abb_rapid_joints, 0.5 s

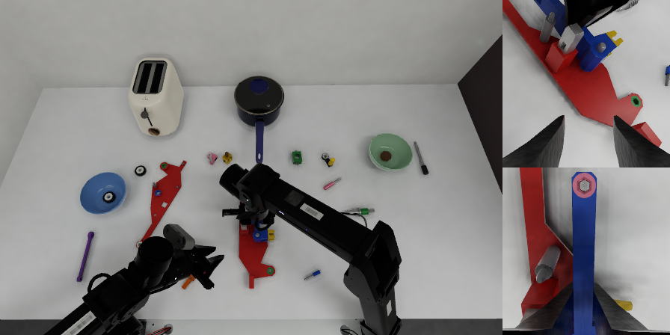R joints 48 117 101 -73 2 47, 269 -10 46, -2 -1 -100, 3 -100 1, 14. L joints -40 45 24 -16 18 -17, 172 91 95, 36 -72 -59, -60 -67 43, 33. Camera 56 -1 805, 44 1 -90, 0 -100 -1
T_ROB_R: MoveAbsJ [47.7,117.3,101.0,-72.7,2.3,46.8], vmax, fine, tool0;
T_ROB_R: g_MoveTo 14.0;
T_ROB_L: MoveAbsJ [-39.6,45.2,23.7,-16.2,18.0,-17.4], vmax, fine, tool0;
T_ROB_L: g_MoveTo 32.7;

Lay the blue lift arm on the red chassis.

T_ROB_R: MoveAbsJ [47.7,117.4,100.1,-71.7,2.4,46.8], vmax, fine, tool0;
T_ROB_R: g_MoveTo 0.0;
T_ROB_L: g_MoveTo 33.8;
